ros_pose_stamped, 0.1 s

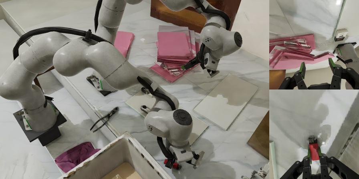R 623 116 14, -1 0 -100, 38 -93 0, 23. L 327 545 193, -64 -4 -77, 7 -100 0, 73. Camera 879 -331 970, -54 47 -70, 66 75 0
right_pose: {position: {x: 0.6229, y: 0.1155, z: 0.0138}, orientation: {x: 0.981, y: 0.193, z: -0.003, w: 0.000}}
right_gripper: {position: 0.0230}
left_pose: {position: {x: 0.3272, y: 0.5448, z: 0.1933}, orientation: {x: 0.939, y: 0.031, z: -0.342, w: 0.012}}
left_gripper: {position: 0.0726}

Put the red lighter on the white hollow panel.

right_pose: {position: {x: 0.6231, y: 0.1164, z: 0.0463}, orientation: {x: 0.981, y: 0.193, z: -0.003, w: 0.000}}
right_gripper: {position: 0.0000}
left_pose: {position: {x: 0.3268, y: 0.5441, z: 0.1942}, orientation: {x: 0.939, y: 0.031, z: -0.342, w: 0.012}}
left_gripper: {position: 0.0733}
